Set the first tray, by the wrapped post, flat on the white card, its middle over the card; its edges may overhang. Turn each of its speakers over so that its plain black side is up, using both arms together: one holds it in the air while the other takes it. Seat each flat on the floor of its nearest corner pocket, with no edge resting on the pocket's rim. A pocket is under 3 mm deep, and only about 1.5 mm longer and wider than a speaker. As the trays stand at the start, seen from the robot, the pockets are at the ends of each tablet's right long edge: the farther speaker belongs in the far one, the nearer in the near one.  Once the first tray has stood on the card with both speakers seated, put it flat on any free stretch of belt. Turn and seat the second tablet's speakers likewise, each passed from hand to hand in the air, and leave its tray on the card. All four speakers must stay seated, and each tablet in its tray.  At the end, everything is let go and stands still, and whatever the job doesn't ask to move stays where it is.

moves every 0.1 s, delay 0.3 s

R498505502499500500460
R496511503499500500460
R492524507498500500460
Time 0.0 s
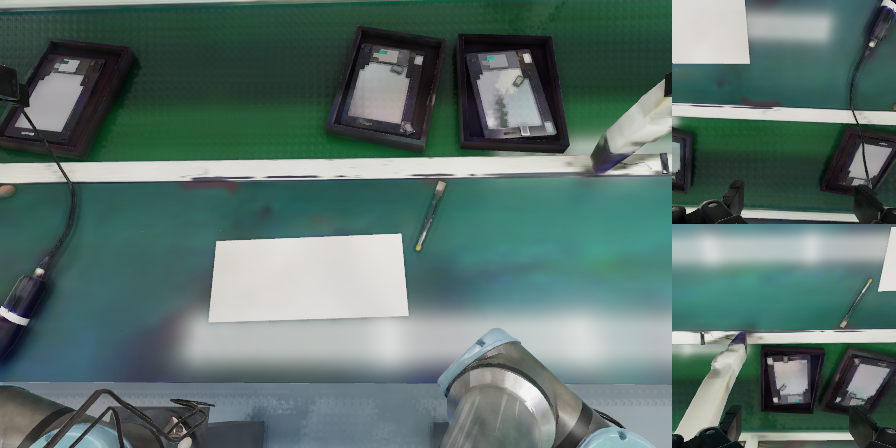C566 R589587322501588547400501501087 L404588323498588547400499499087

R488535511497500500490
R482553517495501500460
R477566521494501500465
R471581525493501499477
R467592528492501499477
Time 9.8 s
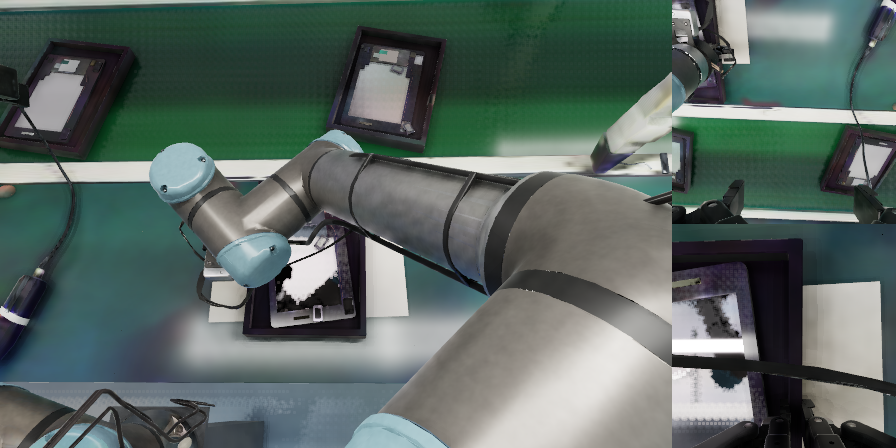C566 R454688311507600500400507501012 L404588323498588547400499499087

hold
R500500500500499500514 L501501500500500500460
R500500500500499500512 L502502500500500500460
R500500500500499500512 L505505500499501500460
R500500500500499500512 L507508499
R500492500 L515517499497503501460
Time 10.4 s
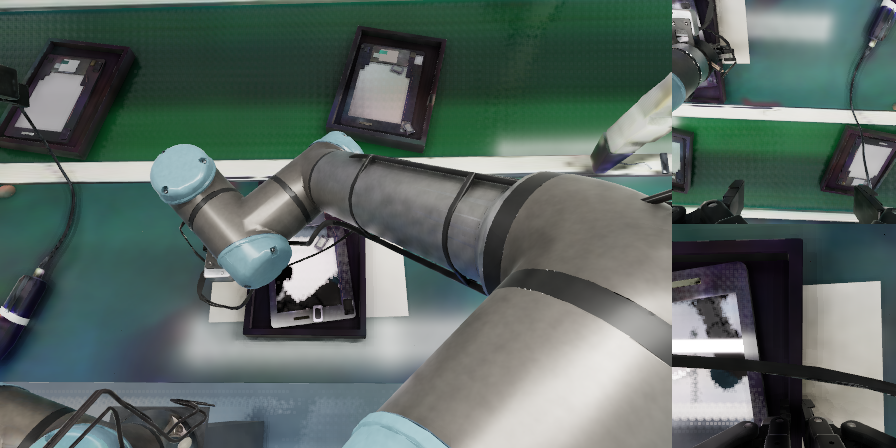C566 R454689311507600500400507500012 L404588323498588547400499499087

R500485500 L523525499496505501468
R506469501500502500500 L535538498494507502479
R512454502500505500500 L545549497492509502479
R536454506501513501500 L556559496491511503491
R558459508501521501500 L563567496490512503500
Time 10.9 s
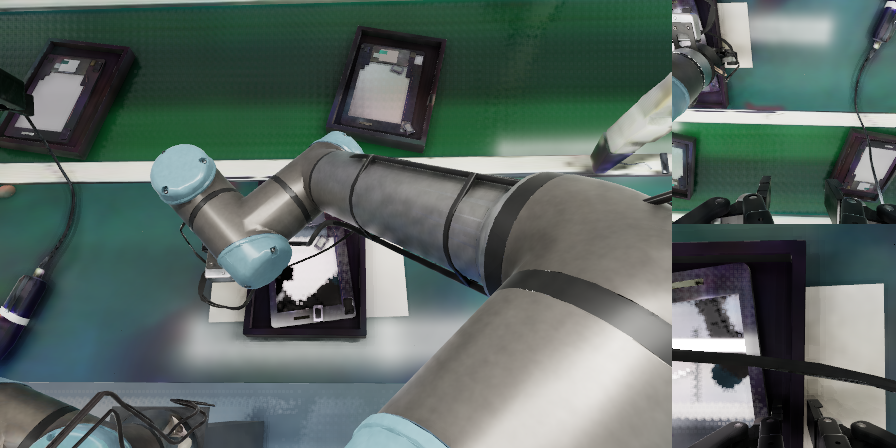C566 R455689311507600500400507499024 L406590323499589545400499500047

R579468510501528502500 L569573496489513503500
R592476511501533502500 L571576495488514504500
R599481511502535502500 L573578495488514504500
R602483512502537502500 L573579494487514504500
R604484512502537502500 L574579494487514504500
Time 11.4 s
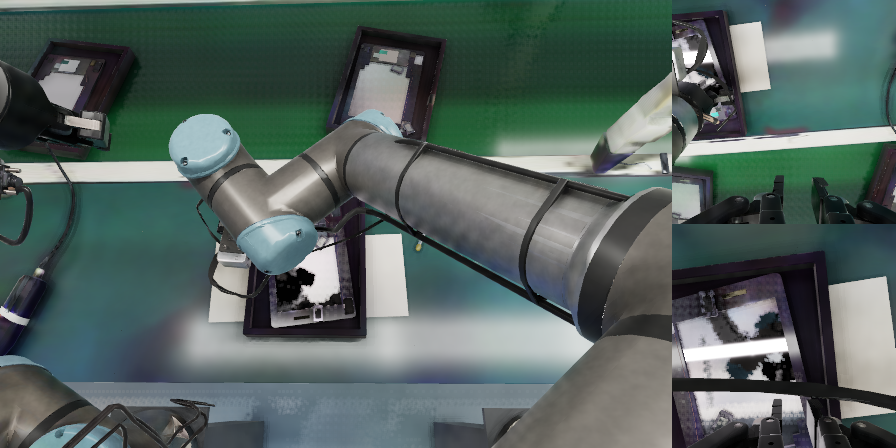C566 R464677313507600499401507511024 L422606323501593537401497511026

R604485512502537502500 L573579494487514503500
R604485512502537502500 L573579494487514503500
R604486512502537502500 L573579494487514503500
R605486512502537502500 L573579494488514504500
R605486511501537502500 L573579494488515504500
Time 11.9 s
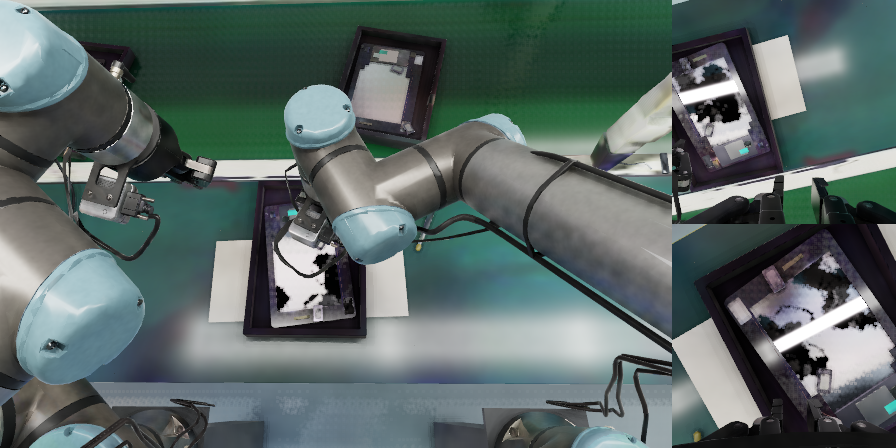C566 R498671318504600499413504549024 L446632322503597523404496527026

R605486511501537502500 L573580494488515504500
R605486511501537502500 L572580494488514503500
R593487510501533502500 L563575494489513503500
R582488509501529501500 L555568495490511502500
R561491506501522501500 L540556496493508502500
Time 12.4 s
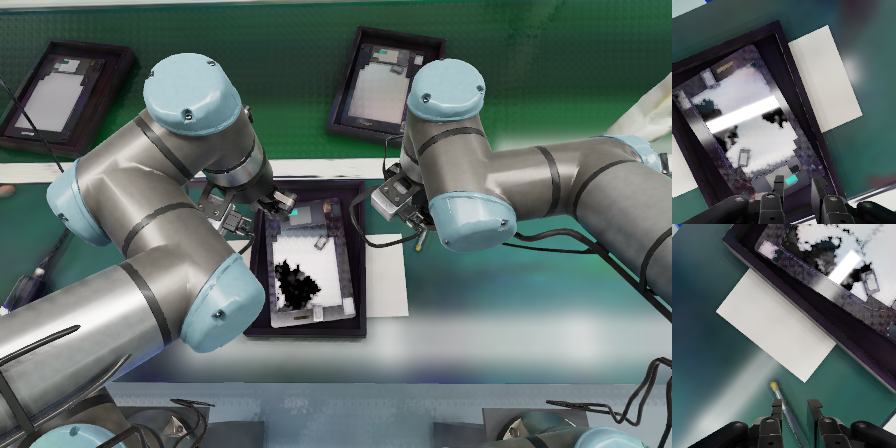C566 R529667322502600499438502578024 L468655321502599510409497542026

R544493504501516501500 L528547498495506501500
R528495503501510500500 L517535499497503501500
R516497502501506500500 L510525499
R508498501501504500500 L505516499
R504499500 L502510499
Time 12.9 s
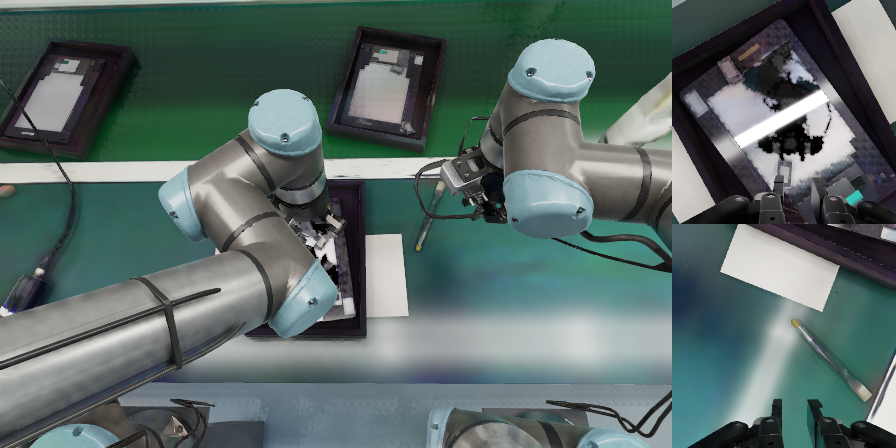C566 R552664325500600499462501592024 L483675320500600501414499551026

R502499500 L501506499
L501503500
hold
hold
hold
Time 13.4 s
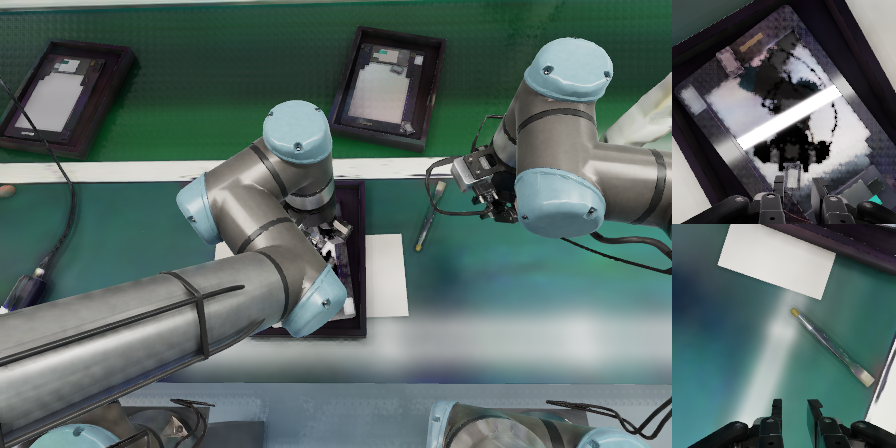C566 R555664325500600500465500594024 L485679320500600500415500552026

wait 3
L501504500
L502510501500501499500
L503517501500502499500
L503523501
L502523501
L501522500
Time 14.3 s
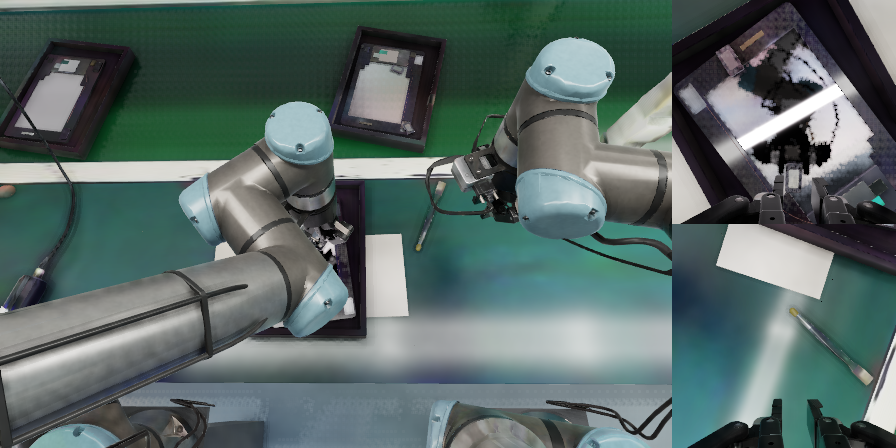C566 R555664326500600500466500594024 L485680320500600500415500552026

L500517500
L499513500
L499508500
L499505499
L499503499
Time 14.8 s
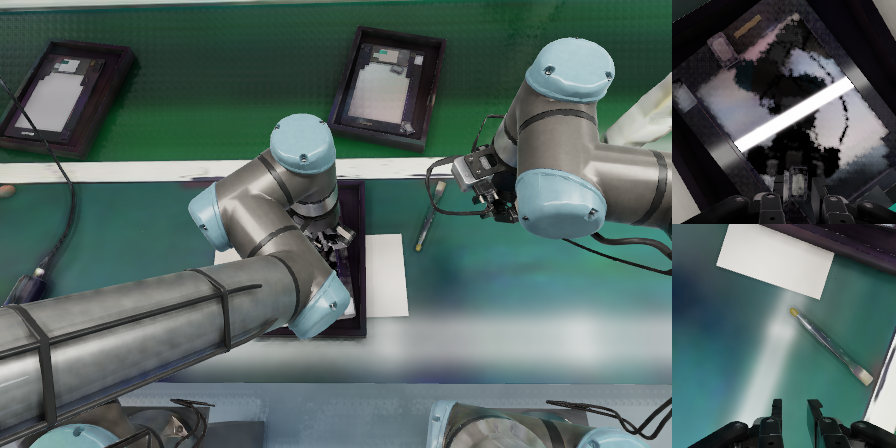C566 R555664325500600500466500594024 L486686320500600500415500553026

L499502499
L499502499
hold
hold
hold
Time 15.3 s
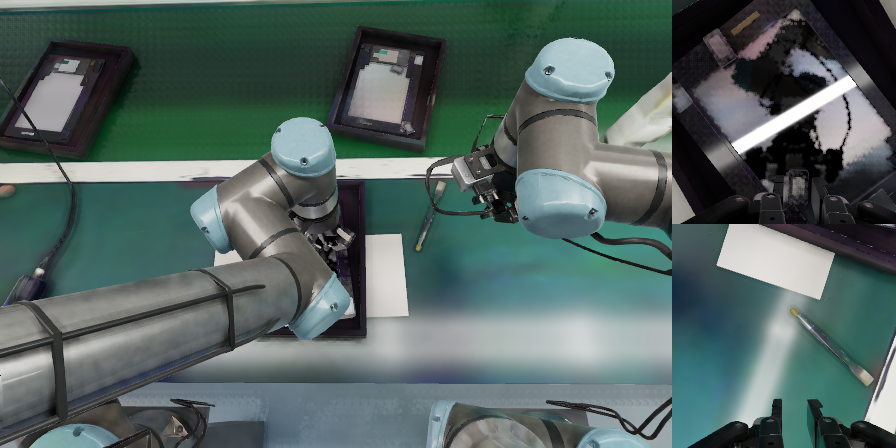C566 R555664325500600500466500594024 L486688320500600500415500553026

hold
hold
R497498500501501501516 L500499500500501500474
R493498500503503501516 L500499500500500500474
R486495499507508503516 L500499500500500500474
R479494498511512504516
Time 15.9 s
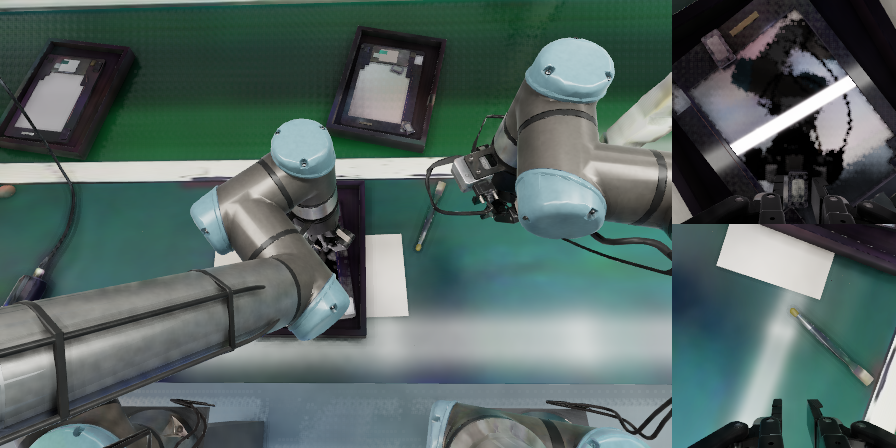C566 R555664325500600500466500594024 L486688320500600500415500553026

R468491497517517508500 L500499500500500500485
R460489496521522511500 L500499501500500500485
R450486496524525517500 L500496501500500500485
R443484495527528521500 L500492501
R437482495527528526500 L499487502
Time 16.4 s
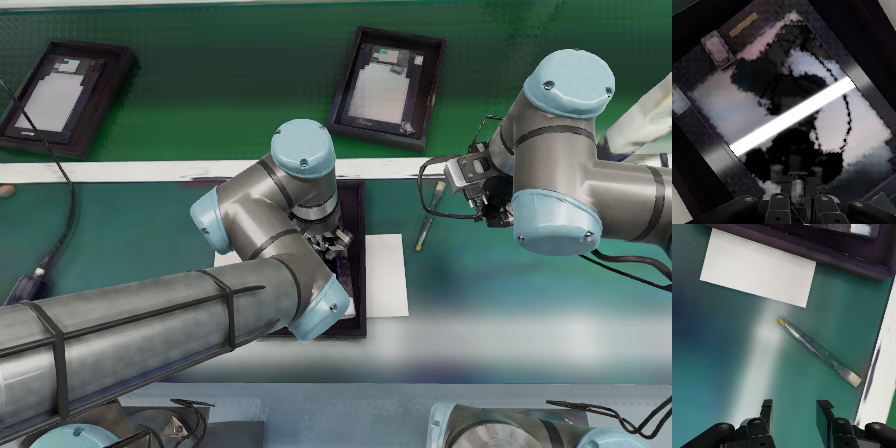C566 R550662325497600509475491596040 L486688320500600499416500554015

R433481495526528530500 L497484503499501501490
R431481495524525534500 L491476505495504503490
R429480495522523537500 L486469507490507504490
R431481496519519538500 L480461508479513506490
R433482496516515538500 L475455510468518506490
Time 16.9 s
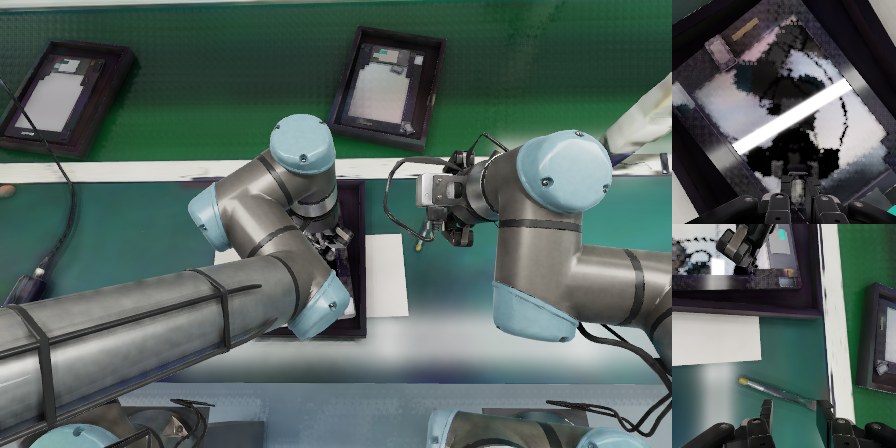C566 R534657324482591538508463593040 L486686320500600499416500554015

R438484496513511537500 L472452510456522503490
R441485496510508535500 L469452511447524499490
R445486496508506534500 L469453511442521490490
R447487496506504532500 L470455511439517483490
R447488497504502531500 L472458511439510474490
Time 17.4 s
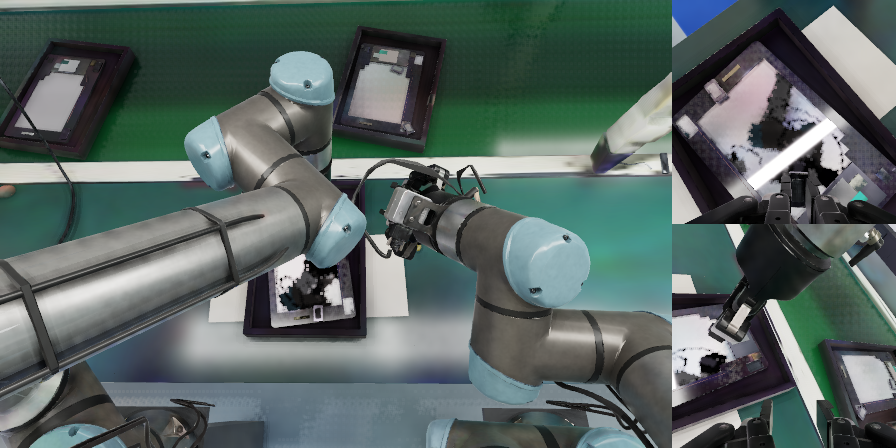C566 R513652324460570559541456580040 L480674322492597475424510565015

R447489498503500531500 L474460512440503467490
R443489500501498532500 L475463513445493461490
R440489502501497533500 L477465514449485457490
R435489505499495533500 L478468515456476454490
R432491507499493532500 L479470516461469453490
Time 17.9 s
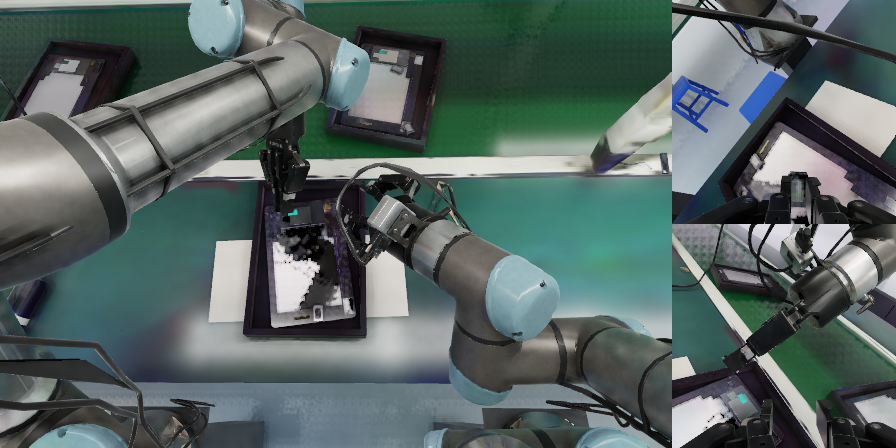C566 R497648324443550565558468575040 L471661325499565424443562554015

R433494509498492529500 L479472517469461454490
R435496511497492525500 L480474518474454456490
R444499512498493519500 L482479517482454463490
R452500513498494514500 L483483516487455469490
R463501512499496509500 L486488513492462478490
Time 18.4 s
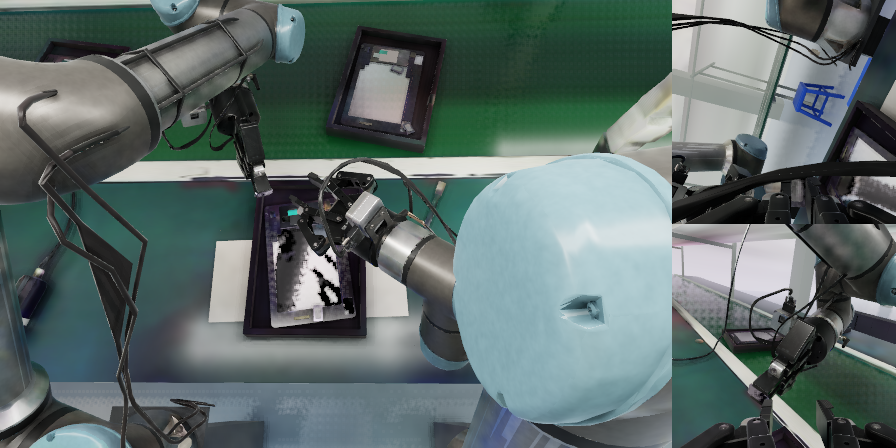C566 R478644326426528562561489578040 L464651328540516410476597506015

R472502511499497506500 L488491510495468484490
R480502508499498504500 L491495507497477490490
R486502506 L494497505498483494490
R492501504 L496499503499490496490
R495501502 L497500502499494498490
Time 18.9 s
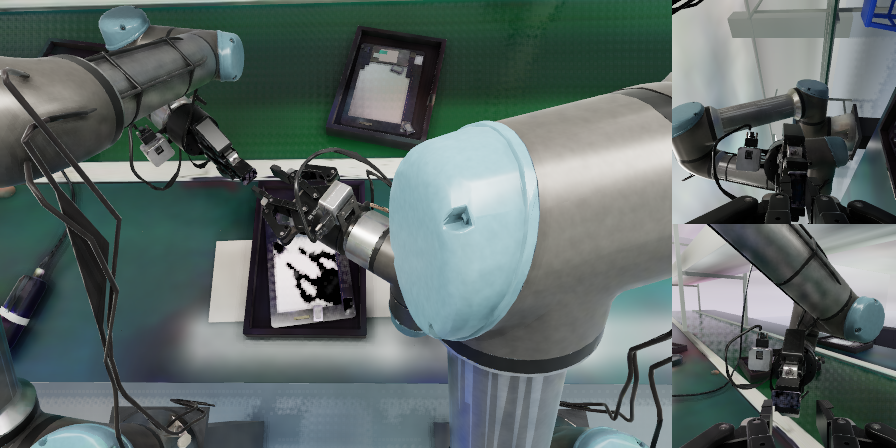C566 R465644329420519557558499582040 L460645332572488432507599490015

R498501501 L498501501500497499490
hold
hold
hold
hold
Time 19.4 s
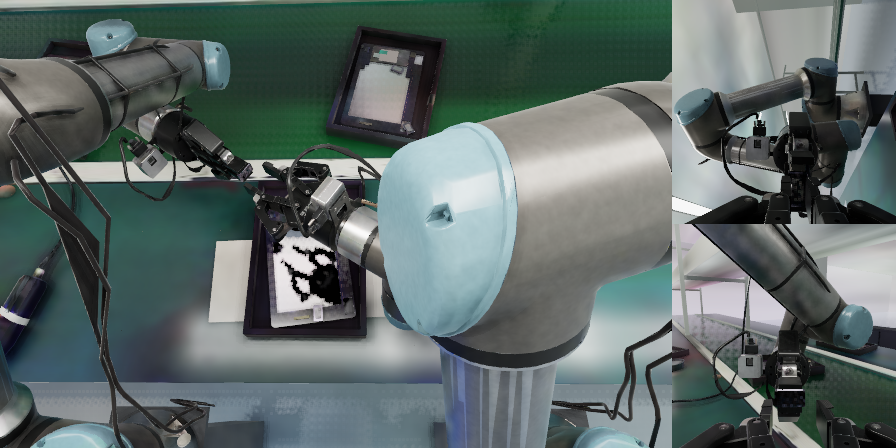C566 R462645331419517556557500582040 L459644333580483443514599490015

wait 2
R494500501
R489500502501500499500
R488500504
R489501505
R492501505
R494501504
R496500503
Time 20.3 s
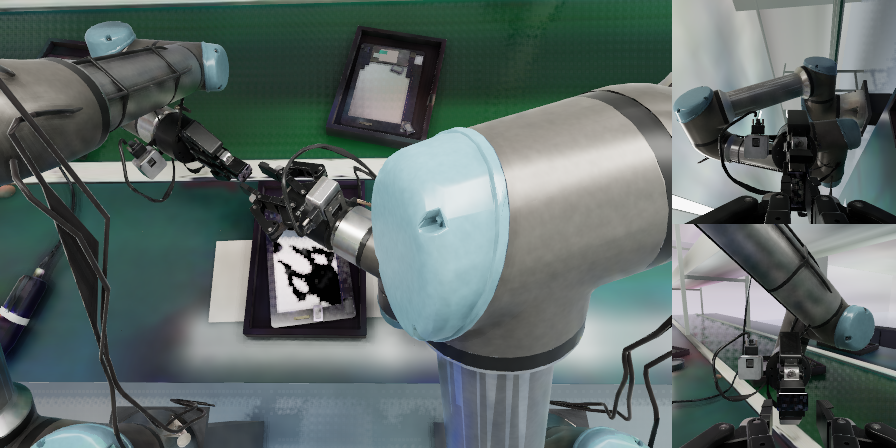C566 R460645331419517556557500582040 L458645333581483444514599490015

R497500502
R498500501
hold
hold
hold
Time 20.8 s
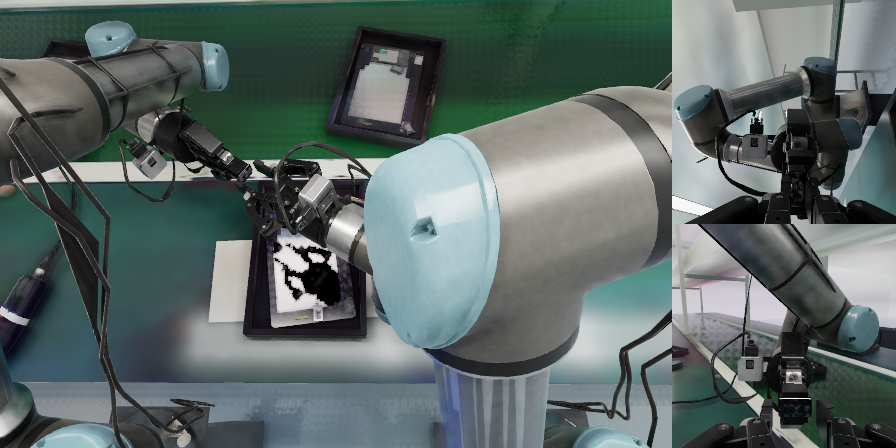C566 R458645332419517556557499582040 L458645333581483443514599490015

hold
R500500501500500500460
R500500501500500500460
R501500500500500500460
hold
R500500500500500500472
R500500500500500500472
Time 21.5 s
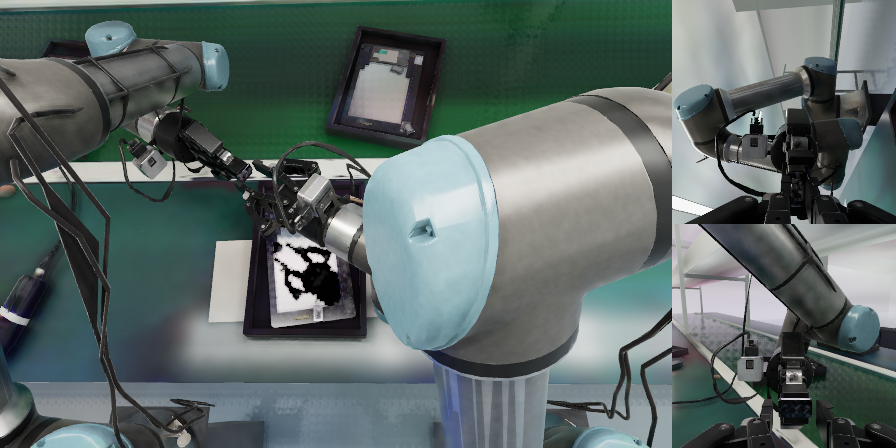C566 R458645332419518556557499582033 L458645333581483443514599490015

R500500499500500500473
hold
L500500500500500500514
L500500500500500500511
L500500500500500500511
L500500500500500500511
R502499499 L498500501500500500505
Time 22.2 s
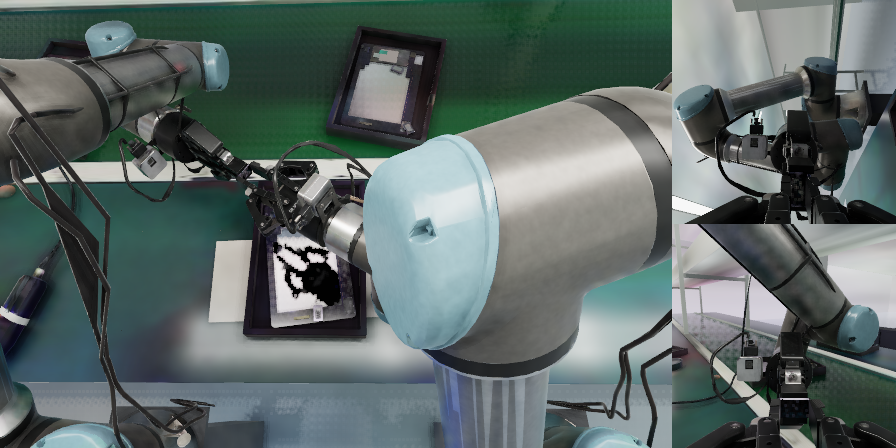C566 R458645332419518556557499582027 L458645333581483443514599490015

R504499497 L496501503
R509499496500500498490 L491503504500502501500
R513498494499501497490 L486505506500505502500
R520501495498502491490 L480509503502512506500
R525504495496503485490 L476513500504519509500
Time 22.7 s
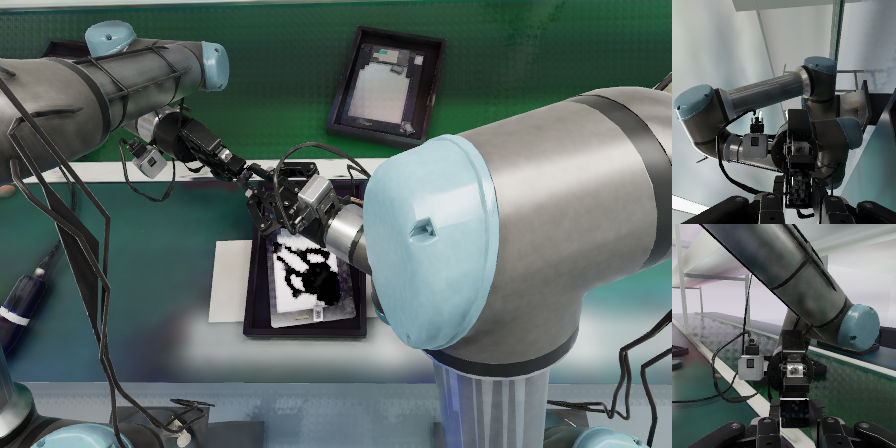C566 R458645332419518556557499582027 L458645333581483443514599490026

R530509498495503477490 L472518495508528518500
R533513500493503471490 L468523490512535525500
R535517502492501465490 L467527486518537536500
R536520503490499461490 L466528484524537544500
R536524504489495458477 L467530483531531550500
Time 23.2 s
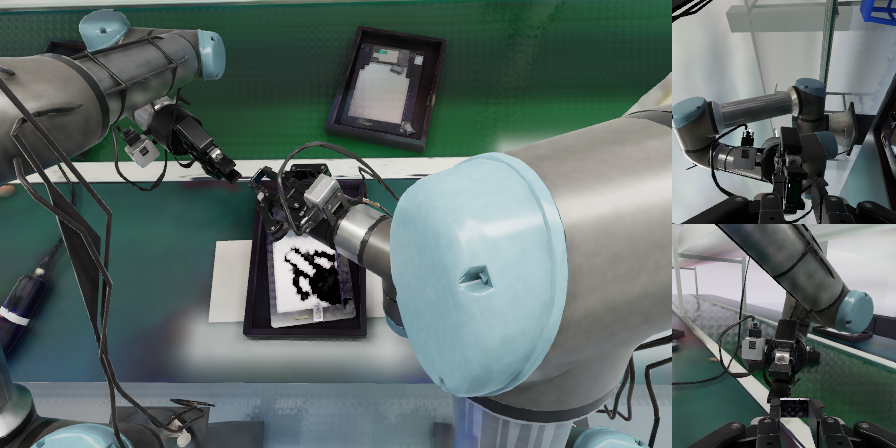C566 R464646330423528557558495581027 L452647333573490432505599491026

R536526504487492455484 L468531483537524554500
R536528505485486453491 L469530483543514555500
R500500500500500500500 L500500500500500500500
R500500500500500500500 L500500500500500500500
R493493498503503510500 L506494504491498489500
